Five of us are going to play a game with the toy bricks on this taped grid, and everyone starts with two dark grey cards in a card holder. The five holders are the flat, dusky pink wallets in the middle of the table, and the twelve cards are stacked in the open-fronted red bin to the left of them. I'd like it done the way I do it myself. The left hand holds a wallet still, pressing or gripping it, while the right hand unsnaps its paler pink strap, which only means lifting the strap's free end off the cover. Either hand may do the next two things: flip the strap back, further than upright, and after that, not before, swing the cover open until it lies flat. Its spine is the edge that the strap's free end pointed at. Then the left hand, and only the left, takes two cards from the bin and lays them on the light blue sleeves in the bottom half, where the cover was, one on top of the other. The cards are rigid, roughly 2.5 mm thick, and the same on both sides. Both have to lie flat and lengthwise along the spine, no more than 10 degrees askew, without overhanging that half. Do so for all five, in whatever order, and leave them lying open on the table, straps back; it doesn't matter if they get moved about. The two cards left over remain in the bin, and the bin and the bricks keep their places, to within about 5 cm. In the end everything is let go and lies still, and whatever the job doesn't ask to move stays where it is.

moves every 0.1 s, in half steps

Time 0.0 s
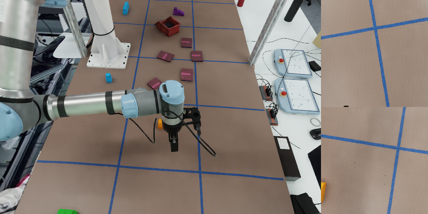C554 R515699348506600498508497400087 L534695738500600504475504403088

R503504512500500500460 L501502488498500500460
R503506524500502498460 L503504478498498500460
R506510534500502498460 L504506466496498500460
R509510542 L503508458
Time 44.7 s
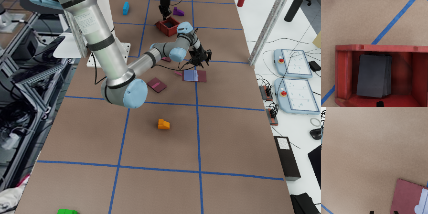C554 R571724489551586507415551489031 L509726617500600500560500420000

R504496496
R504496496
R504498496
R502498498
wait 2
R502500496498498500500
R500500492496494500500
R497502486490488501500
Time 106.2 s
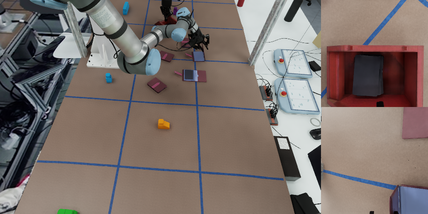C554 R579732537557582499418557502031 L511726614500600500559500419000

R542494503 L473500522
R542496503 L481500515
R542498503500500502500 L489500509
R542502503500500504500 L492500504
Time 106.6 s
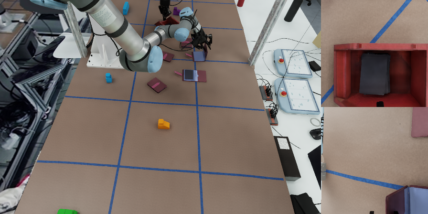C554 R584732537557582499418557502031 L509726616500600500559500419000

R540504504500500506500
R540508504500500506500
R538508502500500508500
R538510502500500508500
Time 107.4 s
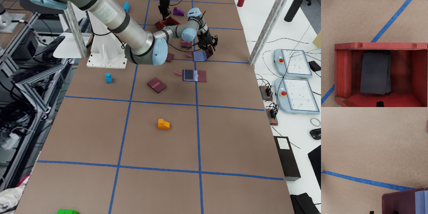C554 R591735538552585499415552502031 L508726616500600500559500419000

R514484497
R510476497
R508470498500494500500
R506468500500488500500
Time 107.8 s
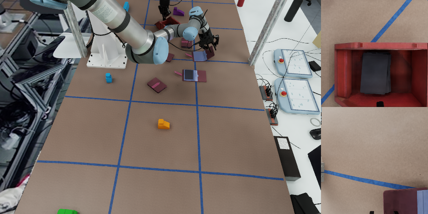C554 R592733538551586499414551501031 L508726616500600500559500419000

R504470498500482500500
R504474496500480500500
R504474498500480500500
R504478498500482500500
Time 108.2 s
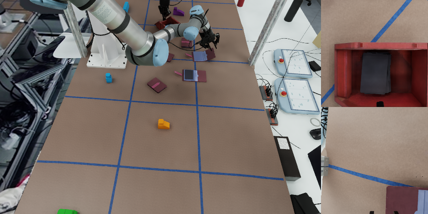C554 R592730538551586503414551494031 L508726616500600500559500419000

R504480498500484500500
R504482498500486500500
R504482498500488500500
R504482498500490500500
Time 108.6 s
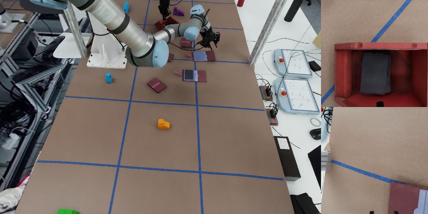C554 R592728538551586506415551489031 L508726616500600500559500419000

R504484498500490500500
R504486498500492500500
R504486498500492500500
R504488498502494500500
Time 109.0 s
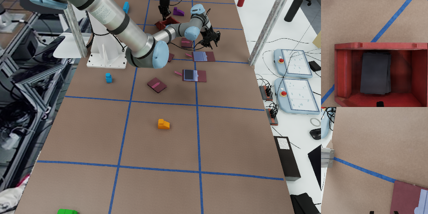C554 R592726538550586508415551486031 L508726616500600500559500419000

R504488498502494500500
R504488498502494500500
R504488498500494500500
R502488498500494498500
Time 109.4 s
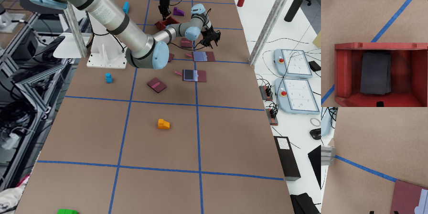C554 R593725538550586510415551484031 L508726616500600500559500419000

R502490498500494498500
R502490498500494498500
R504490500500494500500
R504490500500494500500
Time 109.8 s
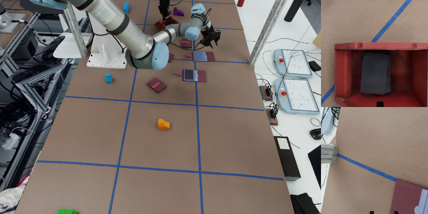C554 R592724538550586511416551482031 L508726616500600500559500419000

R504490498
R504492498
R504494498
R504494498
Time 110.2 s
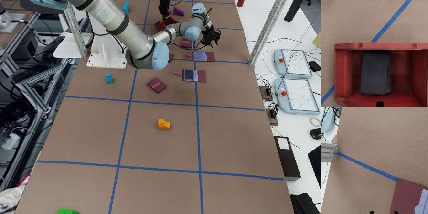C554 R592724538550586511416551480031 L508726616500600500559500419000

R504496498
R504496498
R504496498
R504498498
R504498498
R500498496498496500500
R492502492494492500500
R477506487488482503500
R463512480482472505500
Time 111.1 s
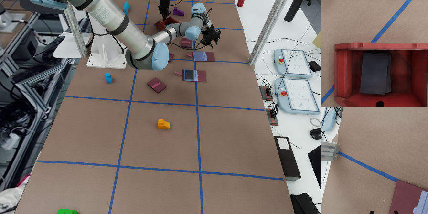C554 R592723537549586511417551476031 L508726616500600500559500419000

R444516473474462508500
R426520466469452510500
R408524461463442510500
R395524454459434513500
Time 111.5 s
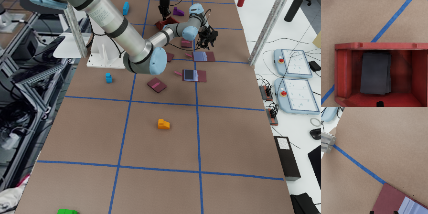C554 R584725533544589509422544455031 L508726616500600500559500419000

R383522447457426515500
R376520441457420517500
R370516438457418519500
R368512434459416518500
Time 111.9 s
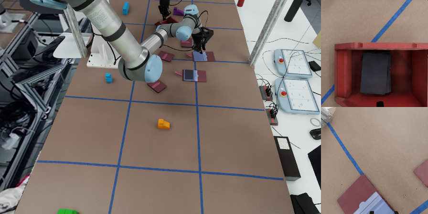C554 R572727527537593506436530429031 L508726616500600500559500419000

R368508434461418518500
R372504434463420520500
R378500435467426520500
R388498441471432518500
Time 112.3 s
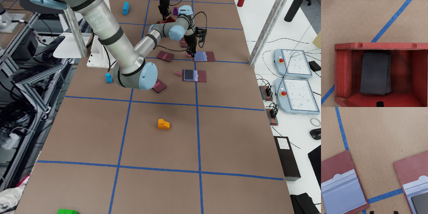C554 R555728518527596501466511407031 L508726616500600500559500419000

R403496448477440515500
R419496457483452513500
R440498470487464511500
R461498480492478506500
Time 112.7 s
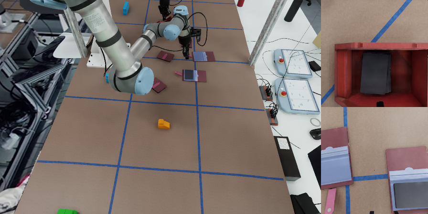C554 R545727512522598498486501401031 L508726616500600500559500419000

R475500489496486504500
R486500495498494502500
R492502498
R496502500
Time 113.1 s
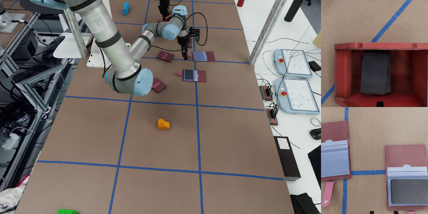C554 R543727511521598498490500401031 L508726616500600500559500419000

R496502502
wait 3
L508504508500500500540
L515508517500500500540
L519510519500500500540
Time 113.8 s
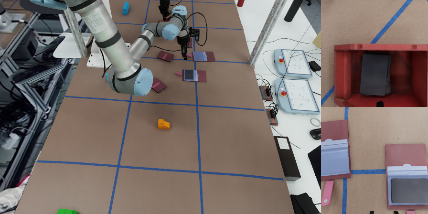C554 R542727511521598498490500401031 L509726616500600500559500419005

L522516525500500500540
L524520529500500500540
L522520527500500500540
L520526525500500500528
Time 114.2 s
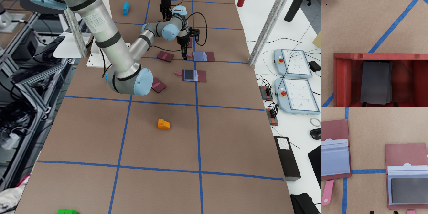C554 R542727512521598498490500400031 L512728619500600500559500419043

L517530523500500500526
L515530519500500500522
L511534517500500500510
L509534513
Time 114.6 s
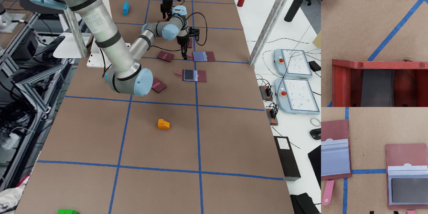C554 R542727512521598498490500400031 L514731621500600499559499419067

L507536512
L502528508
L500528506
L498528504
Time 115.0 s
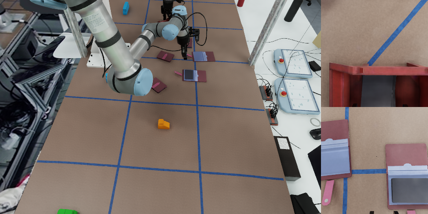C554 R542727512521598498490500400031 L515735622500600499559499419067

L498528504
L498528504
L498524502
L498522502
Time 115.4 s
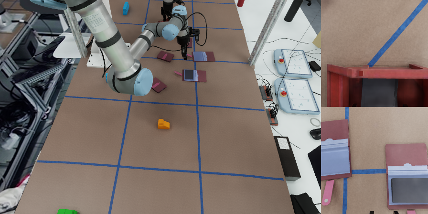C554 R542727512521598498490500401031 L515738623500600499559499419067

L498520500
L498518500
L498518500
L498516500
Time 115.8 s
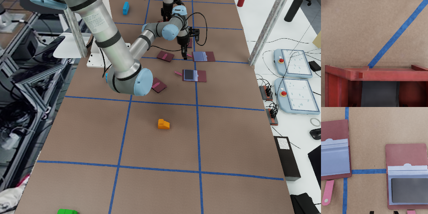C554 R542727512521598498490500401031 L515740623500600500559499419067

L498516500
L498514498
L498512498
L498512498
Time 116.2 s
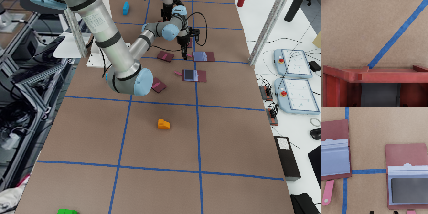C554 R542727512521598498490500401031 L515742623500600500559499419067

L498510500
L498508500
L498508500
L498508500
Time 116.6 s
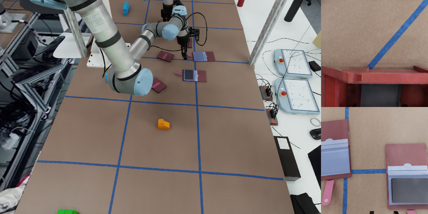C554 R542727512521598498490500401031 L515742623500600500559499419067

L498510498
L498510498
L498510498
L498510500
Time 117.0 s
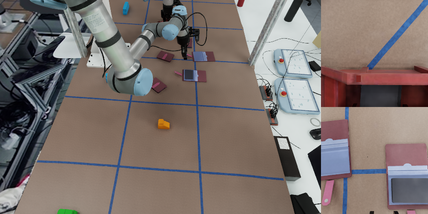C554 R542727512521598498490500401031 L515743623500600500559499419067

L498510500
L498508500
L498506500
L498504498
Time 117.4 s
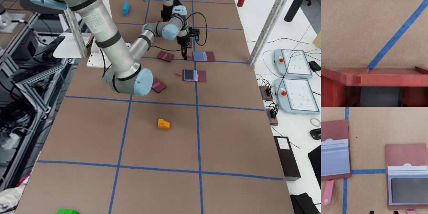C554 R542727512521598498490500401031 L515744623500600500559499419067

hold
hold
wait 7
L500500502502500500460
L500500502502500500460
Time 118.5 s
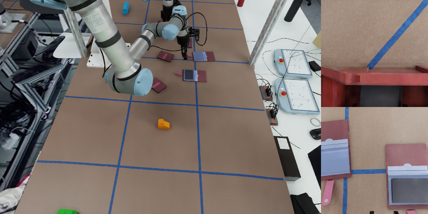C554 R542727512521598498490500401031 L514745623500600500559500419067

L500500500500500500460
hold
L500498498500500500460
L500500498500500500460
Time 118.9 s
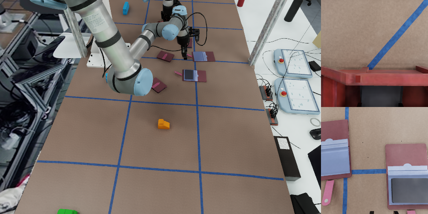C554 R542727512521598498490500401031 L514745623500600500559500419054

L500500500500500500460
L500500500500500500460
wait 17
L500488500
L500476500
L500440500
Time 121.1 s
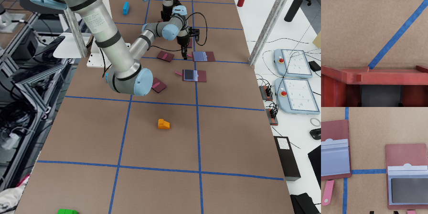C554 R542727512521598498490500401031 L514744623500600500559500419054

L502408500
L502382500
L502366500
L500358500
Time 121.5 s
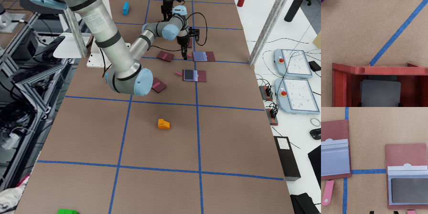C554 R542727512521598498490500401031 L514733623500600500559500419054

L500354500
L500352500
L500350500
L500384498
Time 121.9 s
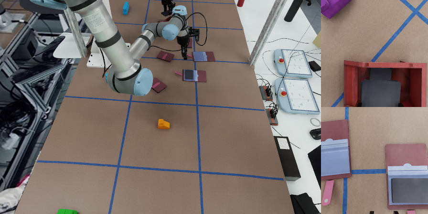C554 R542727512521598498490500401031 L514716623500600500559500419054

L500420498
L500454498
L502476498
L502488498
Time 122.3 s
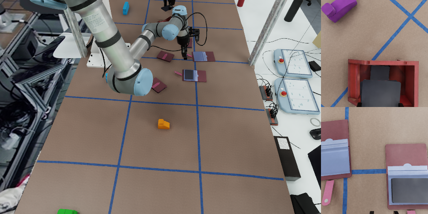C554 R542727512521598498490500401031 L514706623500600500559500419054

hold
L502504498
L502508498
L502510498
